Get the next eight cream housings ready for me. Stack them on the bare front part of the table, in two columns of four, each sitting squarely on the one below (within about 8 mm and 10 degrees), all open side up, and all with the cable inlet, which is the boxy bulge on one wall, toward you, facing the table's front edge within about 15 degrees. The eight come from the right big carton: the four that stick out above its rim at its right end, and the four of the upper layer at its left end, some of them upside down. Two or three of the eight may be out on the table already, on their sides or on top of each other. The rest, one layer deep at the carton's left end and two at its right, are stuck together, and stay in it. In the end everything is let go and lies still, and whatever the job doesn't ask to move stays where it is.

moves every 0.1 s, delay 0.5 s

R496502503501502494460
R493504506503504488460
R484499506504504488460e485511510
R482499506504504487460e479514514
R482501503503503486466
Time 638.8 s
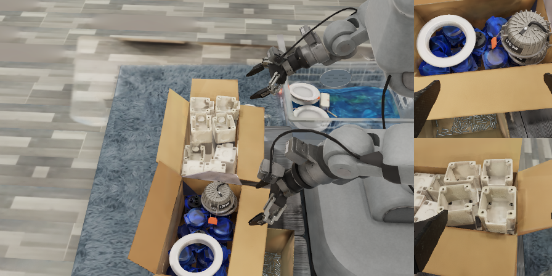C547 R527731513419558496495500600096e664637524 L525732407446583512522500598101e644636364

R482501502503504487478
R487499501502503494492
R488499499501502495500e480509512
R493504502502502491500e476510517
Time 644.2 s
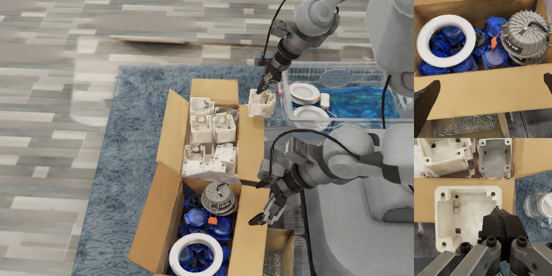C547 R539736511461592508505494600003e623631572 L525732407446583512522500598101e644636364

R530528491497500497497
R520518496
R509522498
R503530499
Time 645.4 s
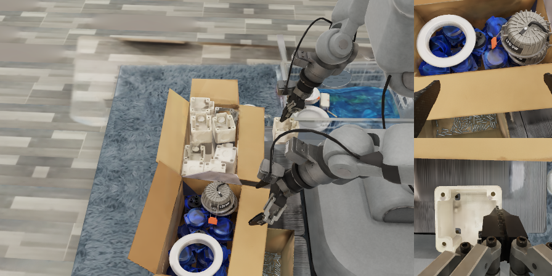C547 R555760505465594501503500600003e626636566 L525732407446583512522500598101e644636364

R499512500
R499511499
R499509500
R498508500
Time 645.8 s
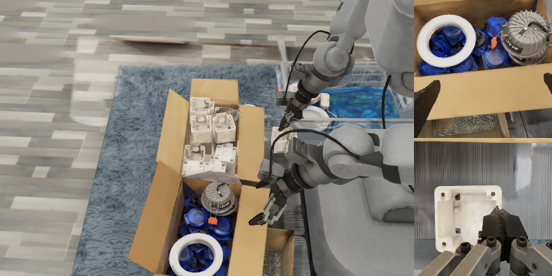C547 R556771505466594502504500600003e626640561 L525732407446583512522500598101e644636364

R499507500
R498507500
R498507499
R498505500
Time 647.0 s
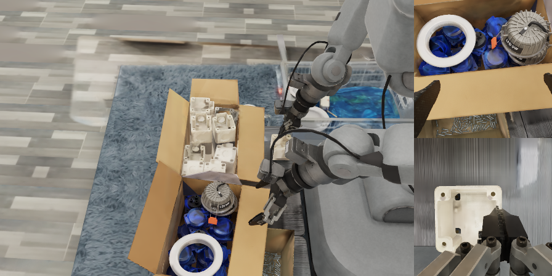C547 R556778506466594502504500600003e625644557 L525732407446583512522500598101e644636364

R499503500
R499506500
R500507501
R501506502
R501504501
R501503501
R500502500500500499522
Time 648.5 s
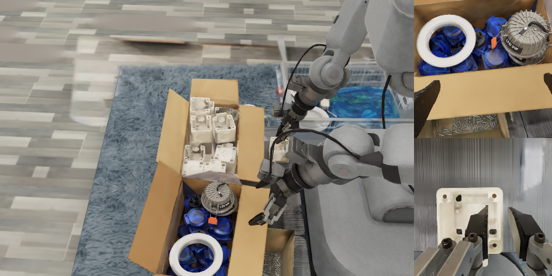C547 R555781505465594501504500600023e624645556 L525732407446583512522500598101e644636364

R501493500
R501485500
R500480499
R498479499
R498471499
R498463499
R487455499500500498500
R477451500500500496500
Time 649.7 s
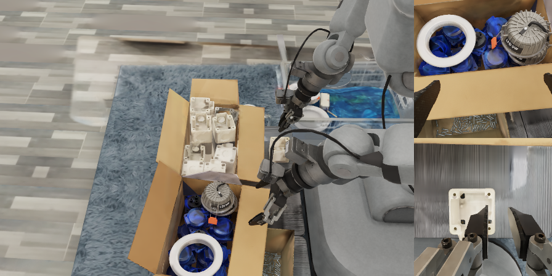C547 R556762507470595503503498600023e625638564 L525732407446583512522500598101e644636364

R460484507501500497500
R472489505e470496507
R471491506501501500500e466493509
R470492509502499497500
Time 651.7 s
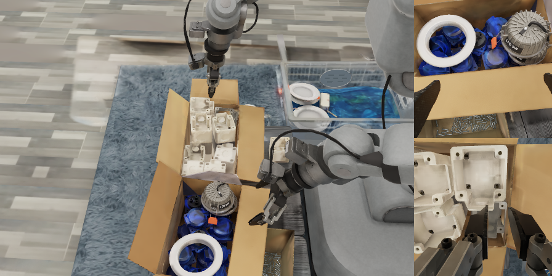C547 R499741518492600506502494600023e573629567 L525732407446583512522500598101e644636364

R490500504
R490501503
R495501501e490492499
R497500501e492492500
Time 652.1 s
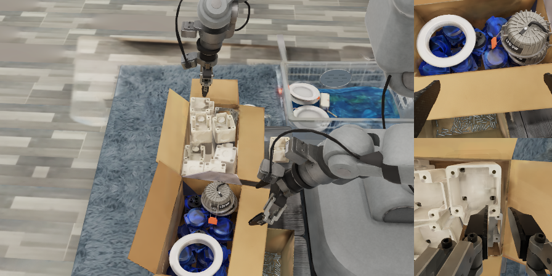C547 R497742519493600506503495600023e568626566 L525732407446583512522500598101e644636364

R497498501
R498498501
R498499500
hold
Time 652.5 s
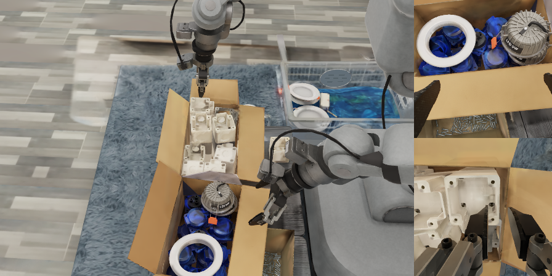C547 R494743520494600507502493600023e564623565 L525732407446583512522500598101e644636364

hold
hold
hold
hold
hold
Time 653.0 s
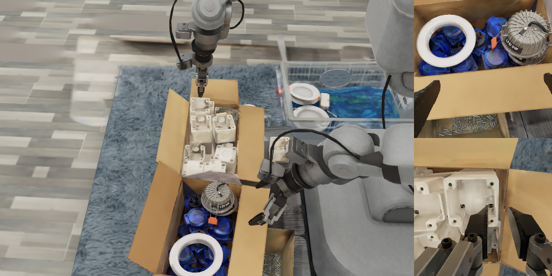C547 R494742520494600507502493600023e562622565 L525732407446583512522500598101e644636364

hold
R500506501
R499512501499499499500
R500516502e489496494
R501517504e487493494
R500513504
R500511503
R500508502
R501507502e489491497
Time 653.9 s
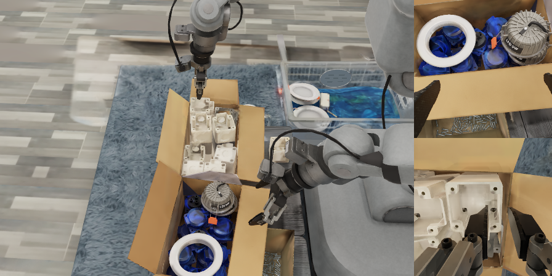C547 R493746519494600505502495600023e561622564 L525732407446583512522500598101e644636364

R502504501500500500476e489490498
R499500503501500500476
R500500501500500500485
hold
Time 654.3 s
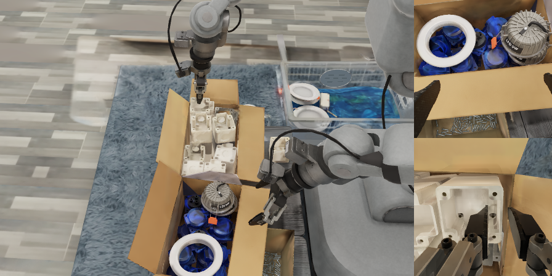C547 R492750520494600506502494600023e557620562 L525732407446583512522500598101e644636364

hold
hold
R502492502
R503484502
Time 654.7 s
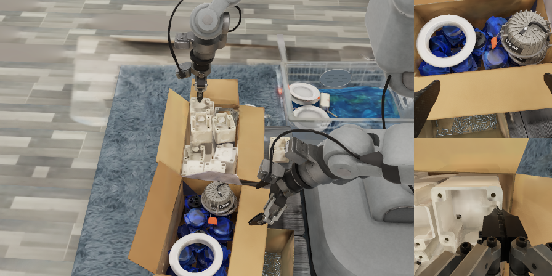C547 R493751520494600506502494600003e556618563 L525732407446583512522500598101e644636364

R503475501
R503470497e498478514
R511468496e500475518
R520467496
R532477492499499499497
R535486487
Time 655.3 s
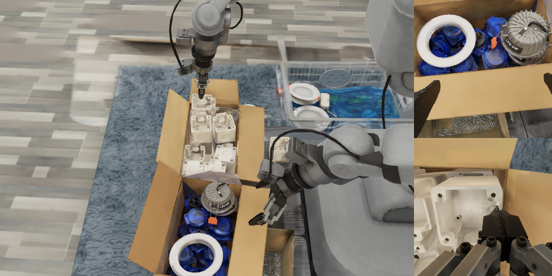C547 R495745522495600506502494600003e557614567 L525732407446583512522500598101e644636364

R537492487498500498497
R539498488
R538501489e509496508
R540503488498499499497e509497507
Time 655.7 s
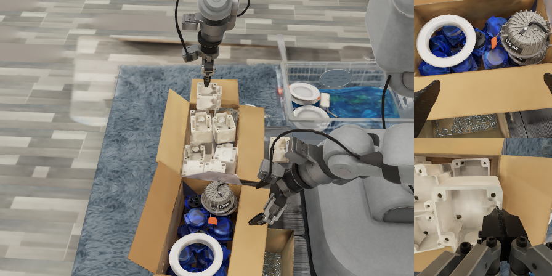C547 R503734521494600506502494600003e560608573 L525732407446583512522500598101e644636364

R528501492
R527504493
R531507491499500499497
R541509489
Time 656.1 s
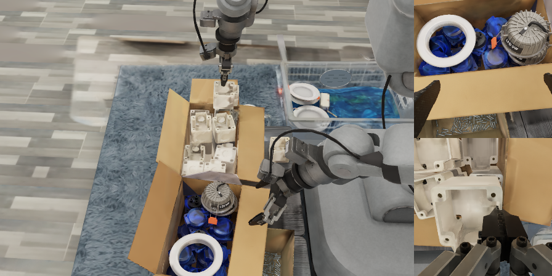C547 R517733516496600505503495600003e565606577 L525732407446583512522500598101e644636364

R527506493
R527508492
R529511492499501499497
R540514490
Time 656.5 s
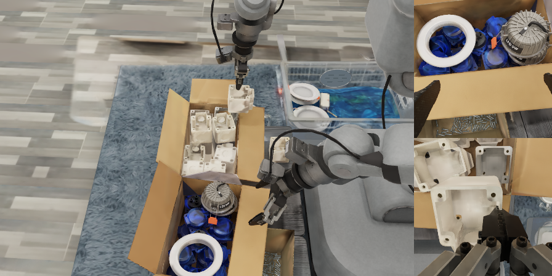C547 R527734514496600503503497600003e567606578 L525732407446583512522500598101e644636364

R527510494e511510500
R526512493e511512499
R525517492499500499497
R533521490
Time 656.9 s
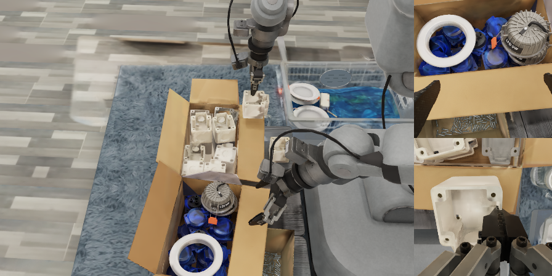C547 R539739510497600502503498600003e571609579 L525732407446583512522500598101e644636364

R523515495
R517520496499500498497
R510525496
R512527499
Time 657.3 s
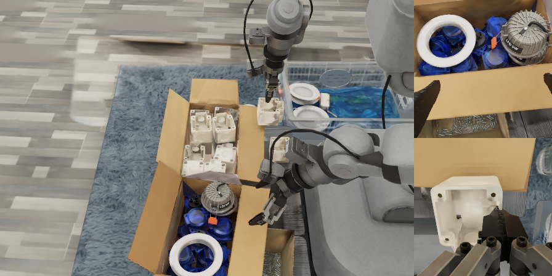C547 R548743508498600502503498600003e573613578 L525732407446583512522500598101e644636364

R511522500e507514493
R507514499e507510496
R504511499
R500511498
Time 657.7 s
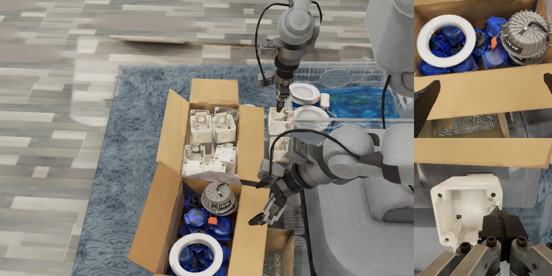C547 R555751505499600500503500600003e575618576 L525732407446583512522500598101e644636364

R500511499
R500509500
R500508500
R500508500
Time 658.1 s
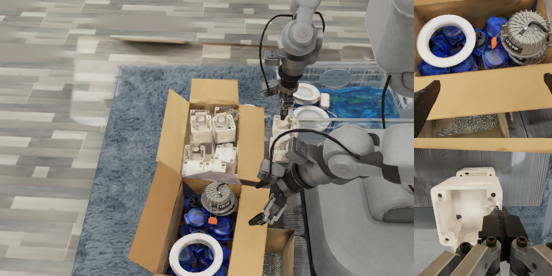C547 R558759505499600501503499600003e576622573 L525732407446583512522500598101e644636364

R501508499
R502507499
R502504499
R502502499
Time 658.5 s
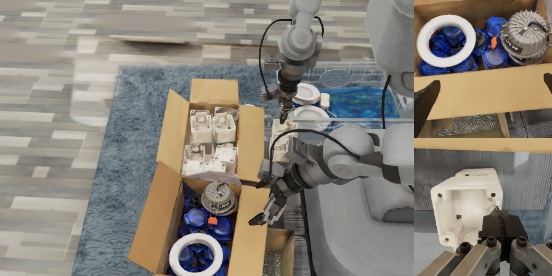C547 R557762505499600501503499600003e576624572 L525732407446583512522500598101e644636364

hold
hold
hold
hold
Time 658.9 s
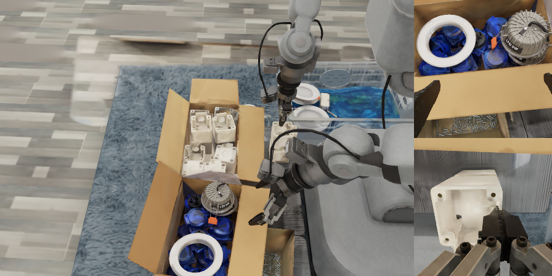C547 R557764505499600501503499600003e576625571 L525732407446583512522500598101e644636364

hold
R499503501
R498506501
R499507501
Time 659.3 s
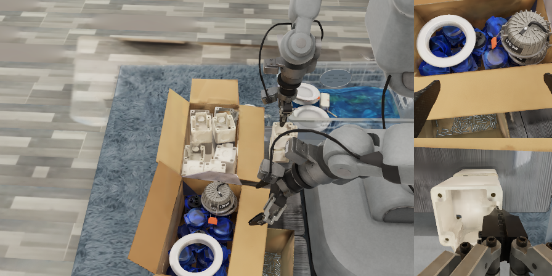C547 R558764505499600500503500600003e576626571 L525732407446583512522500598101e644636364

R500505501
R501503501
R500502501
R501501500499501500522
R501501500499501500522
R501500502500500500518
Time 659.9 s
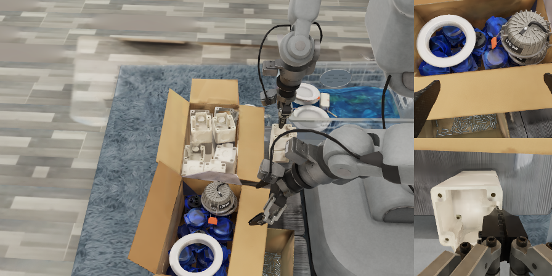C547 R557766505499600500503500600003e575626570 L525732407446583512522500598101e644636364

R499500501500500500505
hold
hold
hold
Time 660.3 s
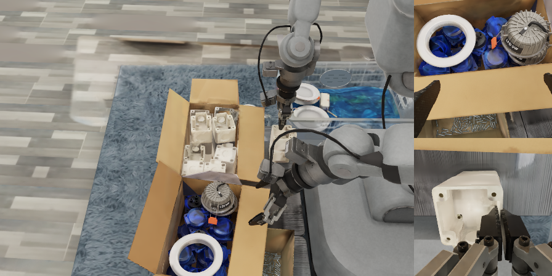C547 R558767505499600500504500600021e576627570 L525732407446583512522500598101e644636364

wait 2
R500492500
R500485500
R499479498
R499478497500499500500
R493475496500491500500
R488472494500483500500
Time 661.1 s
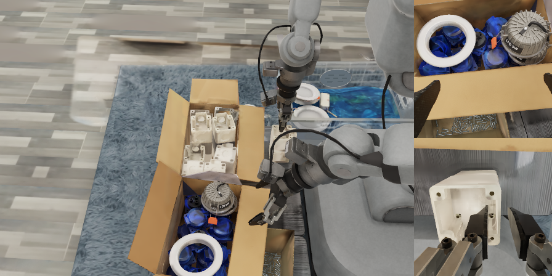C547 R558765506499600500504500600023e576625571 L525732407446583512522500598101e644636364

R479474494501481500500
R475478494501481500500e487490499
R470483493500481500500e483492496
R468485492500482500500
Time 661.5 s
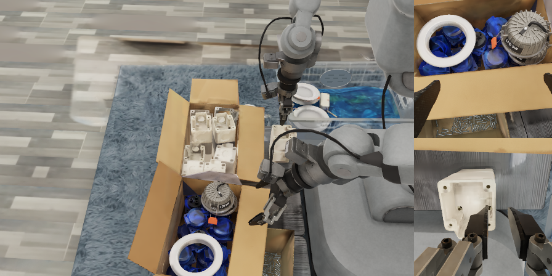C547 R557758506500600500499500600023e575622573 L525732407446583512522500598101e644636364

R465488493501481501500
R467490494501481501500
R468492495501481500500e464481485
R467493496501481500500e461478482
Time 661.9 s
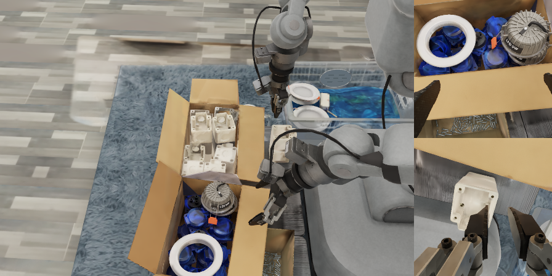C547 R549749504501600501472499596023e569617574 L525732407446583512522500598101e644636364

R463493498502481501500
R465495499502481500500
R466496497502481500500e455467467
R463496500503481501500
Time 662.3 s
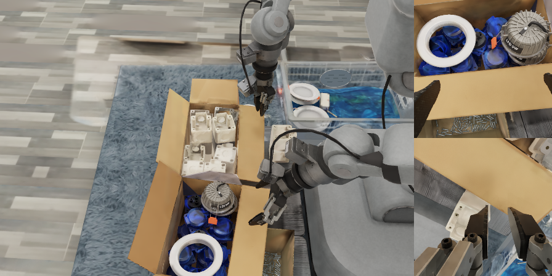C547 R537745500502600501447500585023e559612569 L525732407446583512522500598101e644636364

R463496501503481501500
R465497500502481501500e472476466
R464498498502481501500
R463499500502481500500
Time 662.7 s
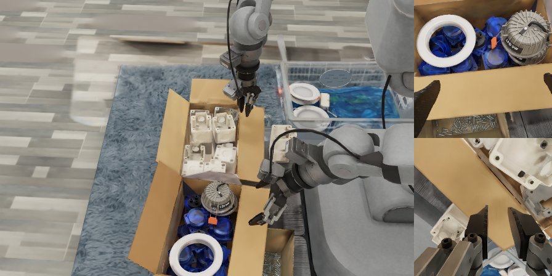C547 R522742497502600502424500564023e542601558 L525732407446583512522500598101e644636364

R463500499502481500500
R464500500502482501500e482485460
R477500501502489501500e488487471
R479500504502491501500
